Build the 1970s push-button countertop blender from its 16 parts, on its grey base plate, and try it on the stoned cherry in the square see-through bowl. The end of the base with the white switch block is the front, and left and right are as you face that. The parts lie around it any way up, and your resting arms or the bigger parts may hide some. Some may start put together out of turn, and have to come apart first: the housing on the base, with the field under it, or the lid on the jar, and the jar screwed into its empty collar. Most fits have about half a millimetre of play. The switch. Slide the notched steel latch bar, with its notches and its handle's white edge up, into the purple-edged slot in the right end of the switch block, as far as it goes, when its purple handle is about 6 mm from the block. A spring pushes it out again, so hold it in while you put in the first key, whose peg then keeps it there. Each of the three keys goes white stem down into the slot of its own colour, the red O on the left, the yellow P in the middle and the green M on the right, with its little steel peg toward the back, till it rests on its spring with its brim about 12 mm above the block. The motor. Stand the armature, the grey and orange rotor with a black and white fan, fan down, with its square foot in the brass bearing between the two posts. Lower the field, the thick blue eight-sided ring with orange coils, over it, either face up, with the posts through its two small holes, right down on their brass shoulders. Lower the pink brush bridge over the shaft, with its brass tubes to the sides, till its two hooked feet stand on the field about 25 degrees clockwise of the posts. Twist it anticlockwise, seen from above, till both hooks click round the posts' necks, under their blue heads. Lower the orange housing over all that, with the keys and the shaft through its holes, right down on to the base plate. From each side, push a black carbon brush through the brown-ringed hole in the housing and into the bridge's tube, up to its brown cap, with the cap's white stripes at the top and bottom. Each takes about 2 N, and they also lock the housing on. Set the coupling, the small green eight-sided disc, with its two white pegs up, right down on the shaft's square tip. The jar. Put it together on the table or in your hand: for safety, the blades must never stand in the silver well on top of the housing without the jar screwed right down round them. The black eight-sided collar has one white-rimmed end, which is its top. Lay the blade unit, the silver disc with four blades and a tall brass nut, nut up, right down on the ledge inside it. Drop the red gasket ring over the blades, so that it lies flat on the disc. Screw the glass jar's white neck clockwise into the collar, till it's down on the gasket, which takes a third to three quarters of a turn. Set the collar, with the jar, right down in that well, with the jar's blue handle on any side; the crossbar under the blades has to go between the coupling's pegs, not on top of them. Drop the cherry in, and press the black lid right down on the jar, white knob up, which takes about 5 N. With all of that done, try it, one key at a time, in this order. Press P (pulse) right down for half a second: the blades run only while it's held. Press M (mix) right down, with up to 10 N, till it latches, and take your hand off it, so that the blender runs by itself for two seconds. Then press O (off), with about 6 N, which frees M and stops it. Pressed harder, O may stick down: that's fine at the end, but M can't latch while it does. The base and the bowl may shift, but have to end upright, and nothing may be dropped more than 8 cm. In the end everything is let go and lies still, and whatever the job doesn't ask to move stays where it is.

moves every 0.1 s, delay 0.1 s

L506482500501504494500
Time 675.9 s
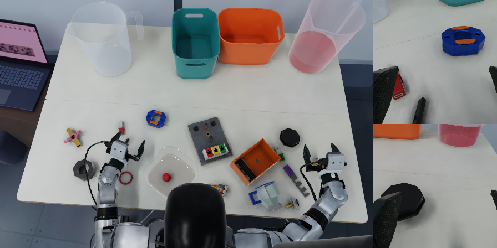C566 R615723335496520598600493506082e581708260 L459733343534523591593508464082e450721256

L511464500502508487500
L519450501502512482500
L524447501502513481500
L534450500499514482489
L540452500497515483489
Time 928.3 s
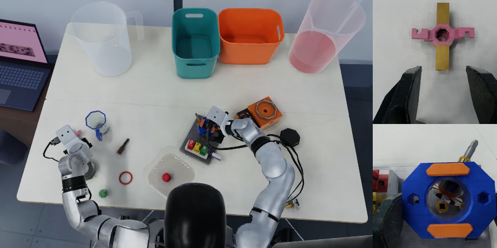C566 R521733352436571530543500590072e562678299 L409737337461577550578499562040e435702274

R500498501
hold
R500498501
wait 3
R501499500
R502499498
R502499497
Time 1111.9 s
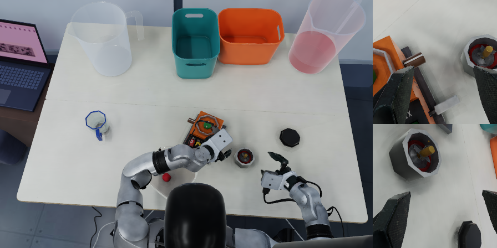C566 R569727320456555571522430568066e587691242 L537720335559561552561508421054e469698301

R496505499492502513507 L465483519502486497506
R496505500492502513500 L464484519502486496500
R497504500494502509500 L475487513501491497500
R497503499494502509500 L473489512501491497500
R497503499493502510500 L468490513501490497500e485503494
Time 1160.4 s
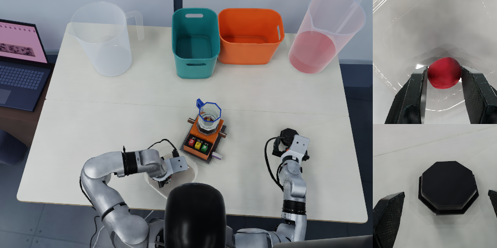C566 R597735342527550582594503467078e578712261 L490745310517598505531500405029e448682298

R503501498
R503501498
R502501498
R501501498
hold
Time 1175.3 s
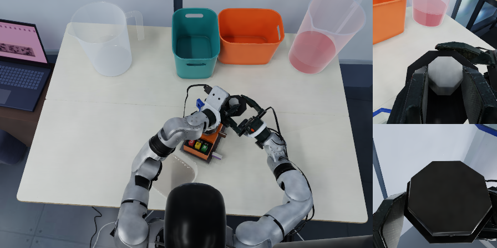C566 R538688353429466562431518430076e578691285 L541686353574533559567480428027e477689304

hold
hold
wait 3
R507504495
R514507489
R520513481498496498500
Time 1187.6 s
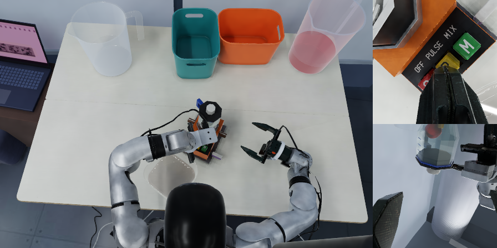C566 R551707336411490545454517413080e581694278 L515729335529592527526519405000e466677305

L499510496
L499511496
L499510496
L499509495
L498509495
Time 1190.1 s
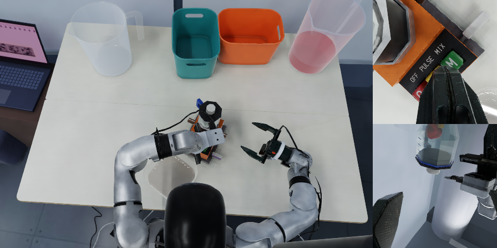C566 R551707336411490545454517413080e581694278 L520725333529591528526520406000e471676306

L503497499
L503497498
L503497498
L503497498
L502498498
L501499499
hold
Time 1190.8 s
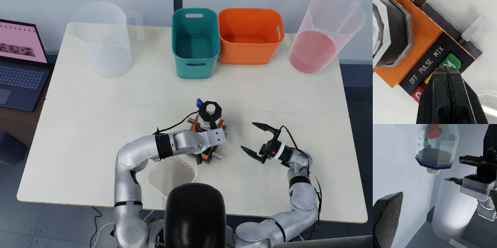C566 R551707336411490545454517413080e581694278 L521724333530591528526520406000e471675306

hold
hold
L501501500
L502503500
L502507500
L501510501
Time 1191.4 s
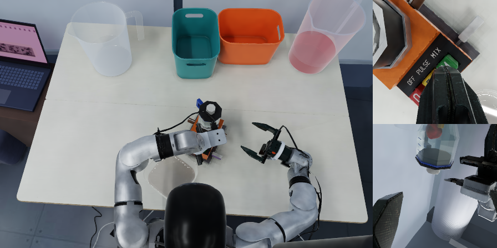C566 R551707336411490545454517413080e581694278 L522725332530591527526519405000e471676306

L497512500
L495511499499499502500
L495509498
L495509497498500502500
L496510497
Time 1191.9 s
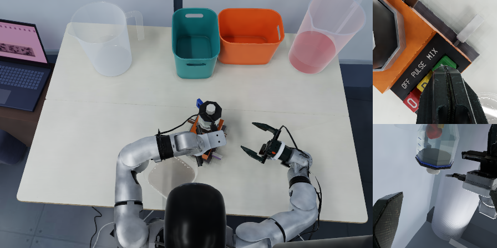C566 R551707336411490545454517413080e581694278 L522727332530591527526519405000e472677306

L496512498
L495513499
L496513498e500501500
L496512498e500501500
L496512498
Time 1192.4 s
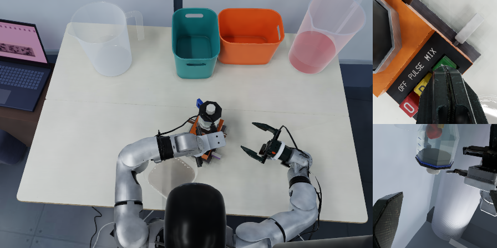C566 R551707336411490545454517413080e581694278 L521730332530592526526519405000e471678306

L497502500500499501500
L498495501
L499490502501500500500
L499486503
L500486502
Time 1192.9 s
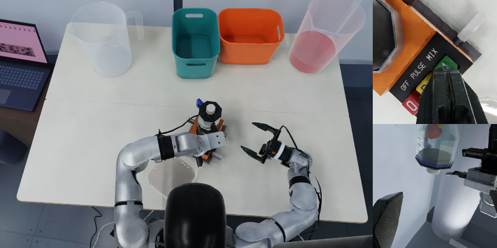C566 R551707336411490545454517413080e581694278 L521728332530591527525520405000e472676306

L500487501
L494493501
L490497503
L489500504
L491501503
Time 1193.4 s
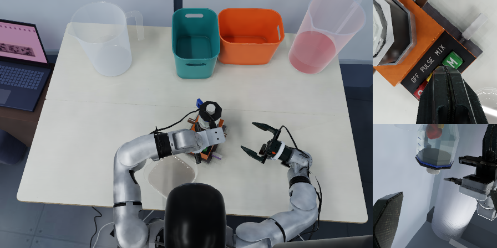C566 R551707336411490545454517413080e581694278 L520724333531591527526519405000e470673306

L490502504
L489503503
L489503503
L492503502
L495503502
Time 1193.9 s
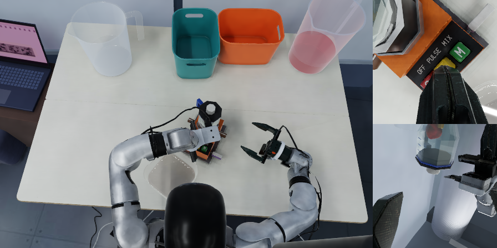C566 R551707336411490545454517413080e581694278 L517723334531591527526520405000e467673305

L497503501
L497503501
L497503501
L497503501
L498502501
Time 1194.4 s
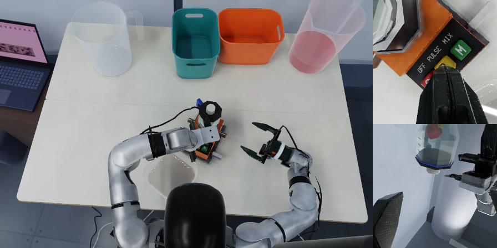C566 R551707336411490545454517413080e581694278 L516724334531591527526519405000e467673305

hold
hold
hold
hold
hold
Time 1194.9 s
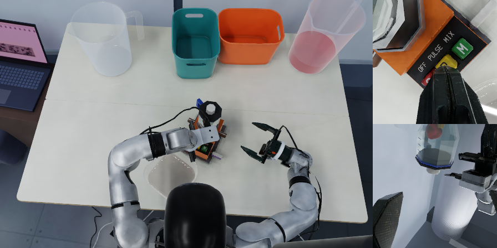C566 R551707336411490545454517413080e581694278 L516724335530591527526520405000e467673305

hold
hold
hold
hold
hold
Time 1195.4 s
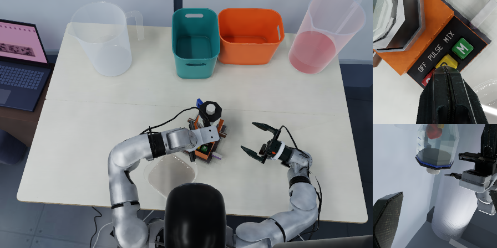C566 R551707336411490545454517413080e581694278 L516724335530591527526520405000e467673305

hold
hold
hold
hold
hold
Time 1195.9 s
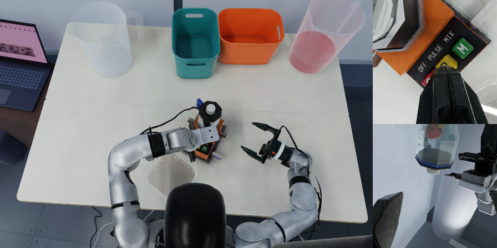C566 R551707336411490545454517413080e581694278 L516724335530591527526520405000e467673305

hold
hold
hold
hold
hold
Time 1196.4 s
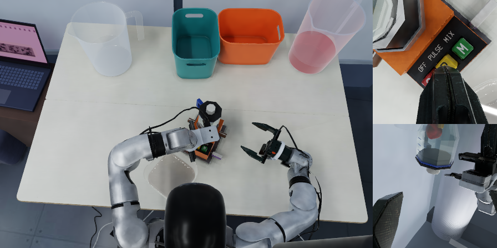C566 R551707336411490545454517413080e581694278 L516724335530591527526520405000e467673305

hold
hold
hold
hold
hold
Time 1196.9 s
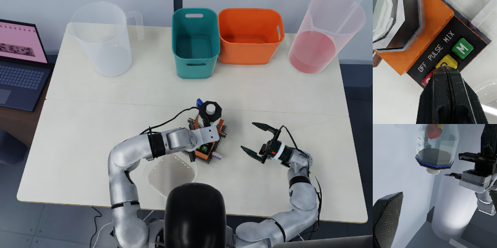C566 R551707336411490545454517413080e581694278 L516724335530591527526520405000e467673305

hold
hold
hold
hold
hold
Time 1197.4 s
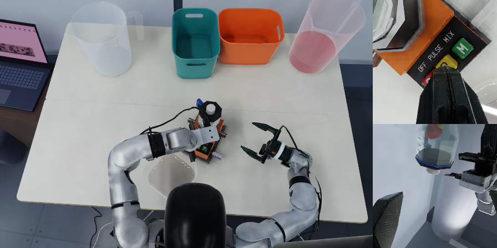C566 R551707336411490545454517413080e581694278 L516724335530591527526520405000e466673305

hold
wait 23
L489501507
L478503513
L482507511
L493511505
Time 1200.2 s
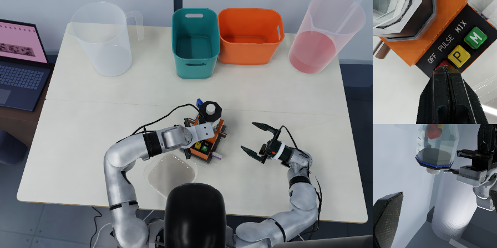C566 R551707336411490545454517413080e581694278 L511725338530591528527520406000e464673305

L499512498499501501500
L498511495498500501500
L497511493497500502500
L495514491495500503500
L494515490494500503500
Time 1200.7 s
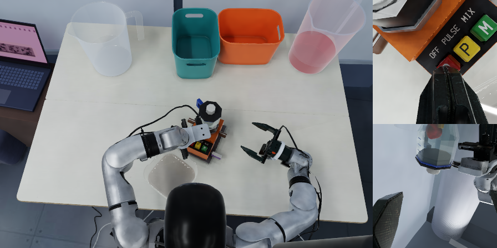C566 R551707336411490545454517413080e581694278 L510728338530591527527519406000e463674305

L493518488493500504500
L495517489494500503500
L495515491495500503500
L496516491495500503500
L495518491495500503500
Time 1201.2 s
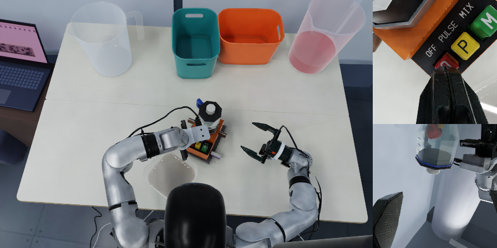C566 R551707336411490545454517413080e581694278 L510730337529592526526518405000e462675305

L495519491495500503500
L495520491495500503500
L497510495497500502500
L500499498499500500500
L502492501501500499500
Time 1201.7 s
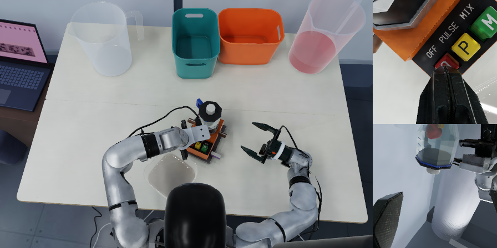C566 R551707336411490545454517413080e581694278 L510730337530592526526519405000e463675305

L504486502502500499500
L503483503
L503483502
L505490497
L509494495
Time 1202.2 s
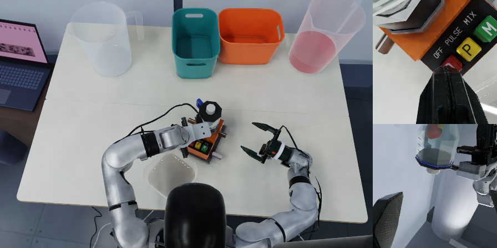C566 R551707336411490545454517413080e581694278 L510725338530591528527521406000e463673304

L511497494
L511497494
L510497495
L510498495
L510498495
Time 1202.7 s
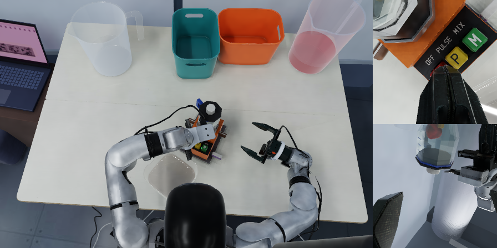C566 R551707336411490545454517413080e581694278 L513725336530591528527521406000e465673305

L507498497
L504498498
L502498499
L502498499
L503498499
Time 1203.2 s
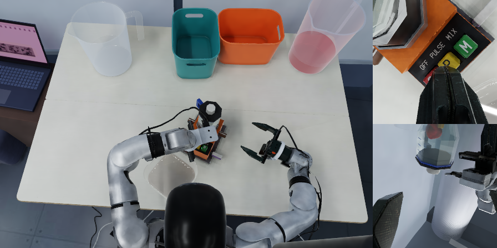C566 R551707336411490545454517413080e581694278 L515725335530591528526521406000e466673305

L502498499
L502499500
hold
hold
hold
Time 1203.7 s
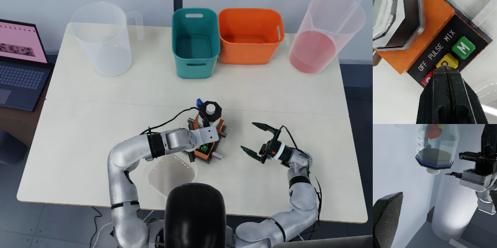C566 R551707336411490545454517413080e581694278 L516725335530591528526520406000e466673305

hold
L500487500
L500475500
L487473497500499498514
L473479495501497495509
L465488497503496494538
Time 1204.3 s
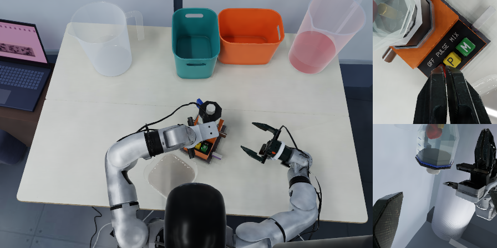C566 R551707336411490545454517413080e581694278 L513716336532590530528521407006e464669304

L466494500503496493532
L472496504503496494519
L472492501505492492525
L470489497506488489523
L470488487506486486525
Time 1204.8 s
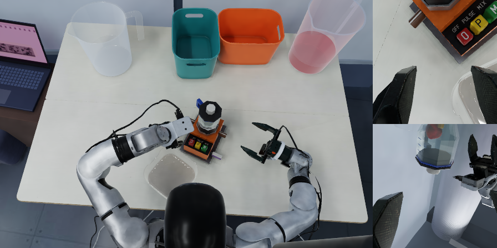C566 R551707336411490545454517413080e581694278 L497712337536584539542523412055e447669296

L476487480506487485514
L482487475505490485507
L486489475504492487500
L494493482503495491500
L496495485502496493500
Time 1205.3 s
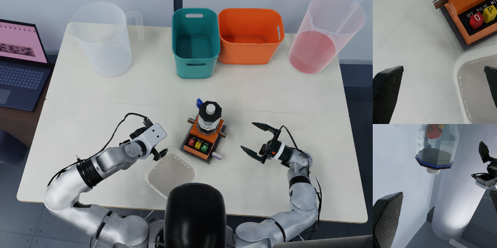C566 R551707336411490545454517413080e581694278 L484707330543573554563519424073e433668279

L494497485501496493500
L490499485501496494500
L496500488500498495500
L498502490500499496500
L497504491499498496500
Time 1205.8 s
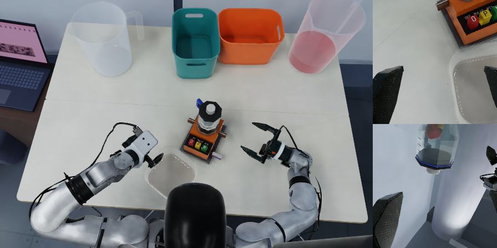C566 R551707336411490545454517413080e581694278 L481704325545567559568517429073e430665268

L494506490498498497500
L494507490498498497500
L494506491498498497500
L494507491498498497500
L496507493498498498500
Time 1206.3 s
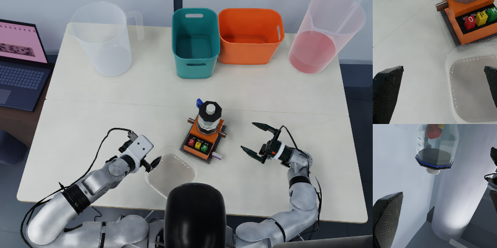C566 R551707336411490545454517413080e581694278 L479704322547564561571514431073e430662262

L497507495
L498507497
L496507497497499501500
L496507497497499501500
L496507498497499501500
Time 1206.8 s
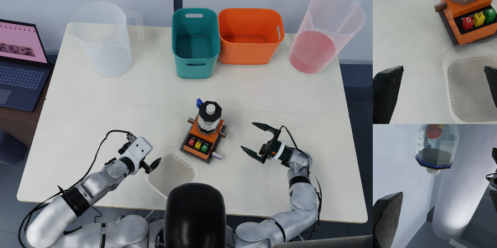C566 R551707336411490545454517413080e581694278 L479704322548563561571513431073e430661260

L497506498
L498504499
L499502499
hold
hold
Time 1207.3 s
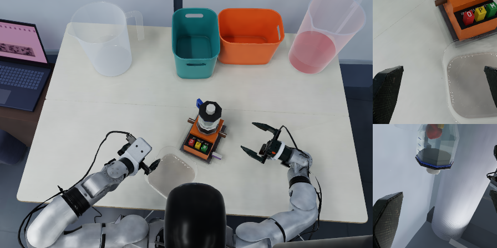C566 R551707336411490545454517413080e581694278 L478705321547565560571512431073e430661260

hold
hold
hold
hold
hold
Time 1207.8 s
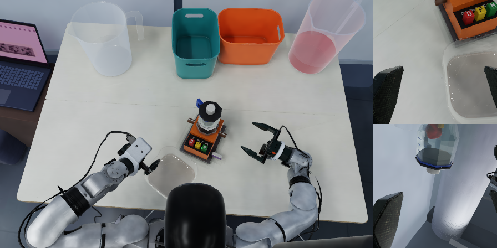C566 R551707336411490545454517413080e581694278 L478705321547565560571512431073e430661260

hold
hold
hold
hold
hold
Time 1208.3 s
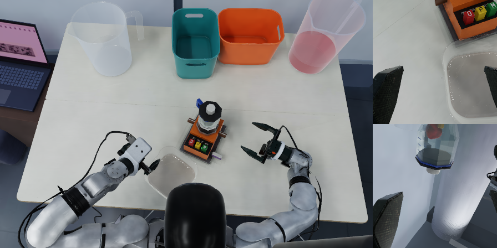C566 R551707336411490545454517413080e581694278 L478705321547565560572512431073e430661260

hold
hold
hold
hold
hold
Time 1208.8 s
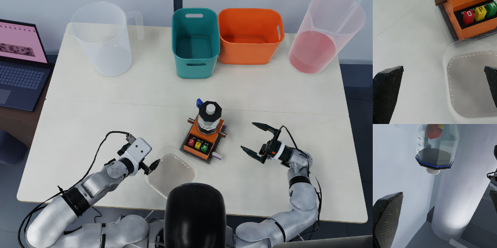C566 R551707336411490545454517413080e581694278 L478705321547565560572512431073e430661260

done
